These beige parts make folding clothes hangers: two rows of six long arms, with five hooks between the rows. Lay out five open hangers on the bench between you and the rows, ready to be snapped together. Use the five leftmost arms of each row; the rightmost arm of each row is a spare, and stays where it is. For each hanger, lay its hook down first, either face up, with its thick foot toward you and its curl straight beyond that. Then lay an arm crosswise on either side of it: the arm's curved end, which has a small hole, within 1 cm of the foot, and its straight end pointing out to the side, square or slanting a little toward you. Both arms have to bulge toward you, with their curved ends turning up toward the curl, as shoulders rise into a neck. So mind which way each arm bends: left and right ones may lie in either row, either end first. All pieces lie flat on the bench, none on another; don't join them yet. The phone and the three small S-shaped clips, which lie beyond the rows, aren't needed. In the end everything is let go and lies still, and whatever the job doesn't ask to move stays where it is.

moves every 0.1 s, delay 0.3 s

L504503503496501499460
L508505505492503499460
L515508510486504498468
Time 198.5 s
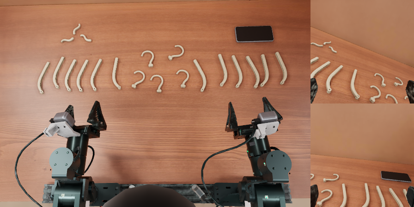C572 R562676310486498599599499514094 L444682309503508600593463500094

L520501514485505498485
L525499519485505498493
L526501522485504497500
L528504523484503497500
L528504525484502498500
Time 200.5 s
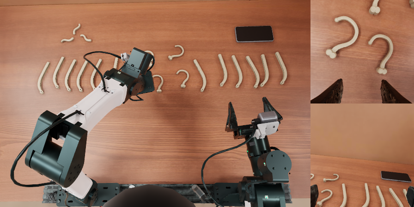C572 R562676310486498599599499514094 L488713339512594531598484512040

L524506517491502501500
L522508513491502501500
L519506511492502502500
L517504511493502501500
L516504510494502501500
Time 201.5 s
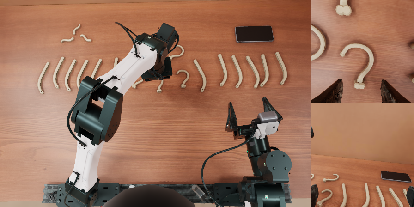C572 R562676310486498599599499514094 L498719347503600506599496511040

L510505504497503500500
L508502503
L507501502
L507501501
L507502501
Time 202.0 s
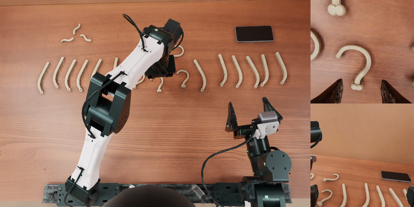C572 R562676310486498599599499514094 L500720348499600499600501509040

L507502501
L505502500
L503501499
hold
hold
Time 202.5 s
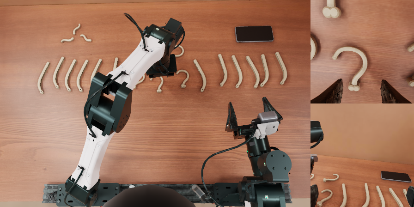C572 R562676310486498599599499514094 L501720349500600499600500508040

hold
hold
R501503504495501499460 L501511501
R502507508490501498460 L502522502
R504510515484502497466 L501522501
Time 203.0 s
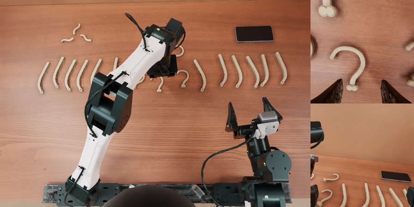C572 R562676310486498599599499514094 L501720349500600499600500508040

R505504519483502495484 L498519497
R507503525482503494492 L496512494
R510504530482503493500 L496509495
R512505534483503493500 L496508495
R513505536483503492500 L497507495
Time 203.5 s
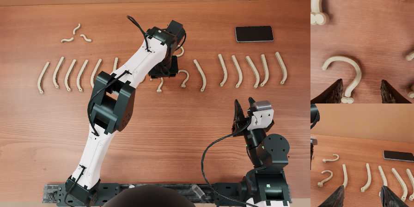C572 R562687316486527595599501514039 L502725350501600500600499508040

R513505537484502492500 L497507495
R513506537483502492500 L497507495
R514509537482501492500 L497510496
R514507539483501492500 L498512498
R514507540483500492500 L499512498
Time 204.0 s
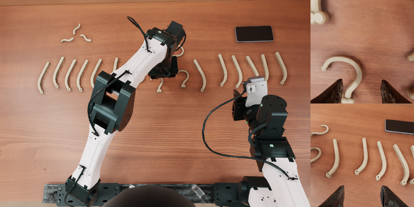C572 R564698327490560580599499513039 L502726350500600499600500508040

R514509540482500492500 L498512498
R514510541482499492500 L498509498
R514511542483498492500 L499507498
R515512542483498492500 L499504499
R515513540483497493500 L499503499
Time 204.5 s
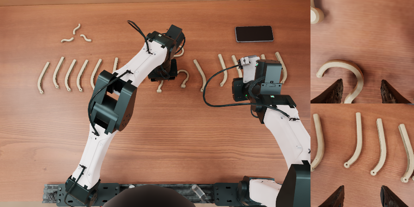C572 R567707339494584553599498515039 L502730349500600498600500508040

R512506531490498494500 L499502499
R511505529491498495500 L499502499
R510505526489498495500 L499502499
R510507527490498495500 L499502499
R510509523490497496500
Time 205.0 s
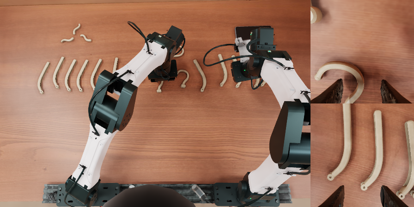C572 R570714349497596528598497519039 L502730349500600498600500508040

R509506520490497496500
R508504520492497496500
R508504518494497496500
R507503514497498497500
R506504513495497497500
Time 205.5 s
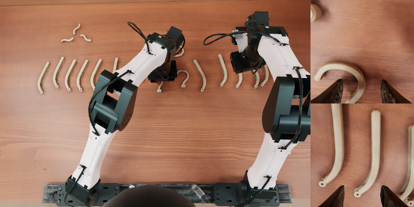C572 R572718355499600508598499522039 L502731349500600498600500508040

R506504512492497497500
R506506514492497497500
R505506512494497498500
R505505510496497498500
R504502509499498498500
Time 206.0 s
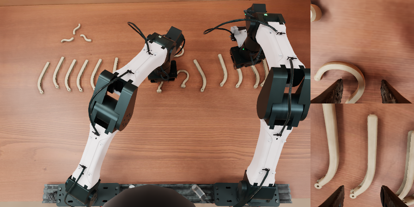C572 R573720358500600495597501524039 L502731349500600498600500508040

R504501508501498498500
R504501506
R503501506
R503501506
R503501504
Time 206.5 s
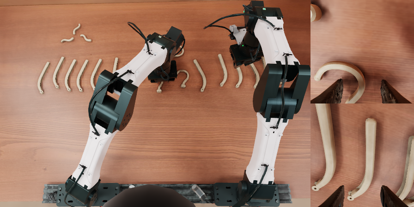C572 R573721359501600491597501525039 L502731349500600498600500508040

R502502502
hold
hold
hold
hold
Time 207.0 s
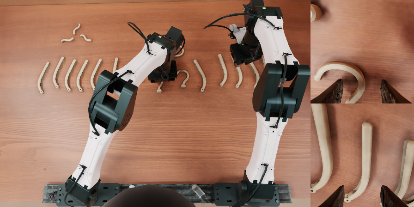C572 R574721360502600492596500527039 L502731349500600498600500508040

hold
L500500501500500500461
L500500501500500500461
L500500501500500500487
L500499501500500500493
L500500501500500500493
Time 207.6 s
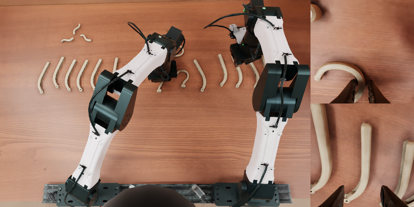C572 R574721360503600492596500527039 L502731349500600498600500508008

L500500501500500500493
R500510502 L503485506503500498493
R501520503 L506472511506500497493
R501520502 L507469513507500496493
R501516498 L507464511506501496493
R501512496 L505460507505502497493
R501509496 L508458501505503497493
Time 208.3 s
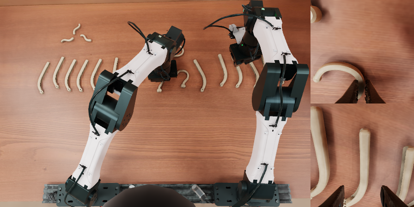C572 R574724362503600494596499527039 L502730350501600499600499507008

R501508495 L511458496506503497493
R501507495 L517459486506504497493
R501507495 L522460478506504496493
R501507495 L523468468504503497493
R501507495 L522476464502502498493
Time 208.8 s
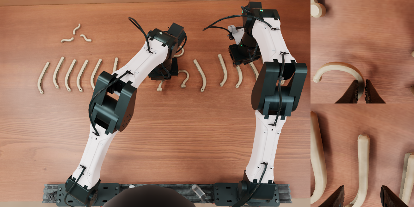C572 R574725362503600493596499527039 L504724347500600498600500504008

R501506495 L515481476503499498493
R501508497 L516481477504499497493
R501510499 L518480475504499496493
R500511499 L521479469504500496493
R500511498 L525480467504500496493
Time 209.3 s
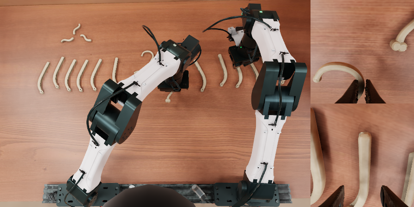C572 R574727361503600492596500527039 L511722334499600497600501498008

R500508498 L523483469504500496493
R500505499 L521486472503499496493
R500503499 L517491476503499497493
L514495479502499497493
L509491487503498497493
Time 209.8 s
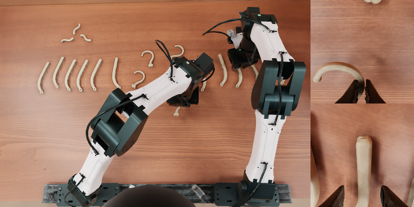C572 R574731361502600492596500527039 L520723321499600497600501493008

L507493491502498497493
L506495493502499498493
L505494494502499498493
L504495495
L502497496
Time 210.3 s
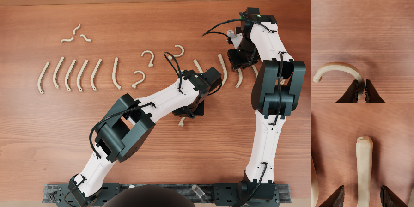C572 R574731361502600492596500527039 L523727315499600497600501492008

L501496497
L501494498
L502492499
L502491499
L502491499
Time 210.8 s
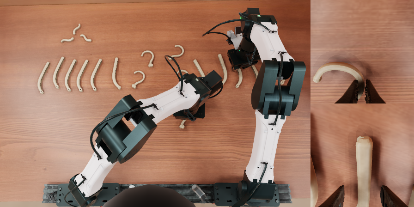C572 R574731361502600492596500527039 L524729313499600497600501492008

L502491499
L502494499
L502497501
L501499501
L501500501
L500501501
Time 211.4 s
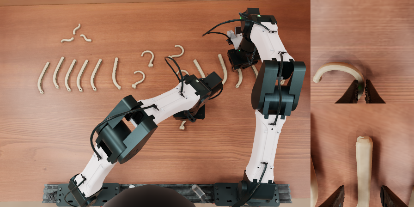C572 R574731361502600492596500527039 L524730313499600497600501493008

L500501501
L500501501
hold
hold
hold
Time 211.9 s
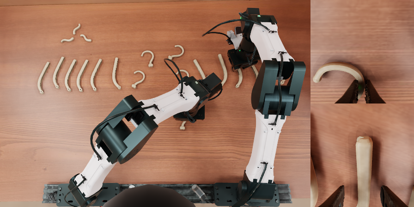C572 R574731361502600492596500527039 L524731313500600498600500493008

hold
R500500500500499499461 L499499500500500500532
R500500500500499499461 L499499500500500500532
R500500500500499500486 L499499500500500500520
R500499500500500500490
R500499501500500499490
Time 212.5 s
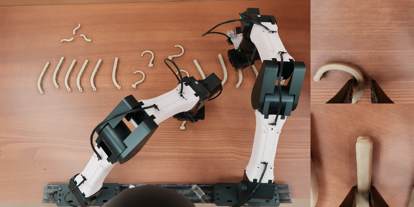C572 R574732361503600492596500527011 L524731313500600498600500493038

R500499501500500499490
R500485507504502499490 L505485505502501497500
R501470513508504499490 L511472509504501495500
R500463512508510499490 L510465510505502494500
R500457512509516500490 L510460511506504493500
R497454505509521500490 L506462513506505494500
R495454499509525500490 L502465517506506495500
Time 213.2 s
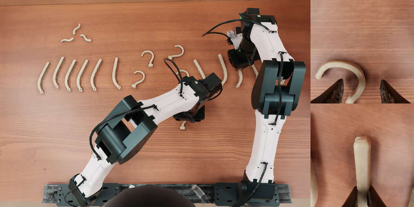C572 R574731361503600492597500525011 L525728313501600499600499493039

R490460486508527501490 L497472524505507495500
R485470475506528501490 L492476531506507496500
R482480469504528502490 L487482537505507496500
R478484466504528502490 L485486538505507497500
R476485466504528502490 L485490538505508497500
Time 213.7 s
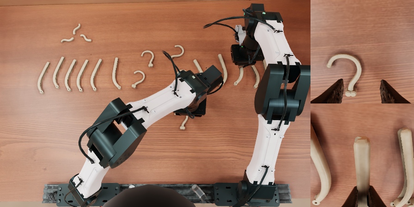C572 R574722356503600495600497498011 L524719318506600503599495488039

R476485467505528503490 L485493538505509498500
R476485469505529503490 L485497537504509498500
R476487468505529504490 L486500539504509499500
R476488469505529504490 L485504538504509499500
R476488468504529504490 L485508538503509500500
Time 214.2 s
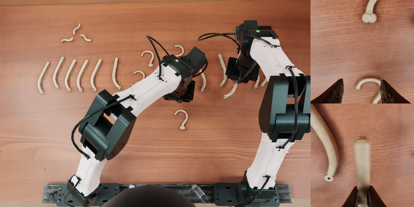C572 R567722340503600495594496467011 L515717331507599507598494482039

R476488468504529504490 L484509536502509501500
R476489469504529504490 L485507537503509500500
R476490469504529504490 L484506537503509500500
R476491468504529504490 L484506537503509500500
R477491467503530505490 L484506537503508500500
